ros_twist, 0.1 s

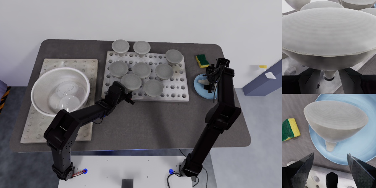R 514 -488 94, 39 -11 -91, -91 13 -40, 64. L 440 0 77, 68 -54 -50, -62 -79 0, 33. Camera 2 -2 925, 44 -7 -90, -2 -100 7

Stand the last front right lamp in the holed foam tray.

right_twist: {linear: {x: 0.001, y: -0.002, z: -0.007}, angular: {x: 0.00, y: 0.00, z: 0.00}}
right_gripper: {position: 0.064}
left_twist: {linear: {x: 0.000, y: 0.000, z: 0.000}, angular: {x: 0.00, y: 0.00, z: 0.00}}
left_gripper: {position: 0.000}
